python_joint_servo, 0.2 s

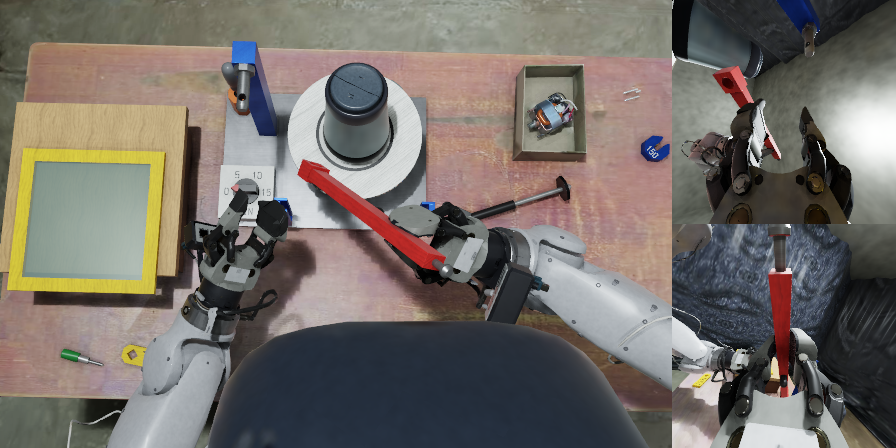R joints -52 -36 19 -102 -71 -8 -63, 299 -40 381, 8 84 54, 87 -32 38, 17. L joints 111 -77 -75 -102 -54 -25 -34, 353 128 264, 86 -39 32, 7 71 70, 44. Camera 188 23 1067, 17 0 -98, 3 -100 0
right.servo_j([-0.908, -0.622, 0.326, -1.778, -1.231, -0.148, -1.101])
right.gripper.move(0.017)
left.servo_j([1.944, -1.348, -1.301, -1.773, -0.948, -0.431, -0.600])
left.gripper.move(0.044)

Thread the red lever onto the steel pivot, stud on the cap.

right.servo_j([-0.911, -0.732, 0.323, -1.711, -1.234, -0.124, -1.130])
right.gripper.move(0.000)
left.gripper.move(0.045)
